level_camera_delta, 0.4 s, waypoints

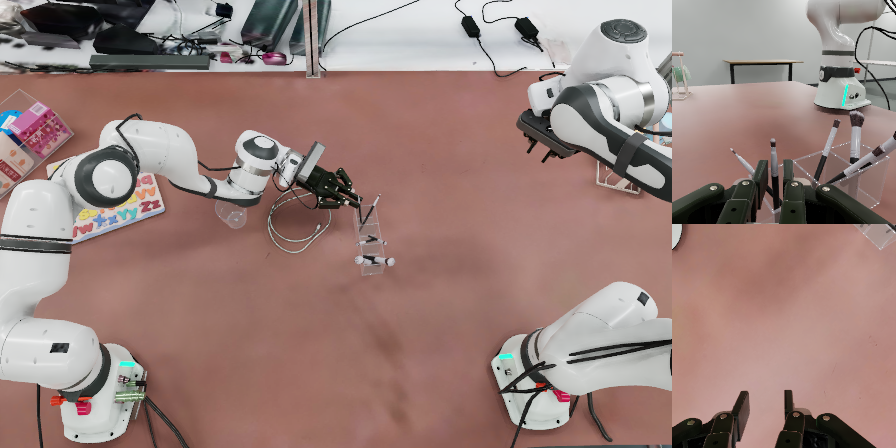R 473 876 598, 0 100 0, -75 0 66, 35. L 68 1108 592, 88 17 -44, -44 -2 -90, 18. Camera 1220, 1 90 43, 100 -1 0

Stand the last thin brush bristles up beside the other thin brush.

R500500500500500500501 L493494502500501500517
